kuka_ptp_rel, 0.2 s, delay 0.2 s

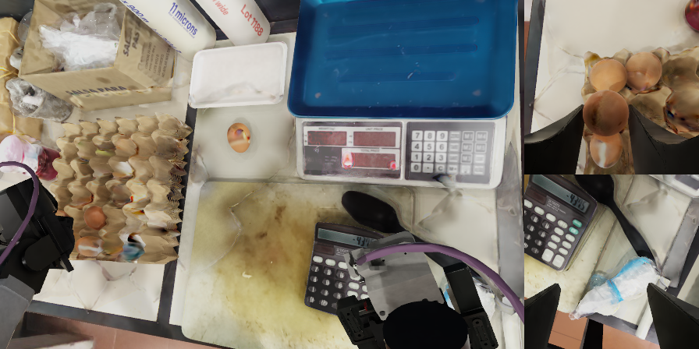R joints 10 59 55 -47 -8 -10, 253 -170 188, 60 24 -76, 37 -93 0, 81. L joints 21 93 62 -29 -53 -54, 290 466 137, 0 86 -51, 100 0 0, 40. Camera 290 -200 744, 19 38 -90, 8 -92 -37

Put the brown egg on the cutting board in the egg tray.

R: GRIP(80.5)
L: PTP_REL {A1 -0.05, A2 0.01, A3 -0.01, A4 -0.02, A5 0.01, A6 -0.05}
L: GRIP(28.6)
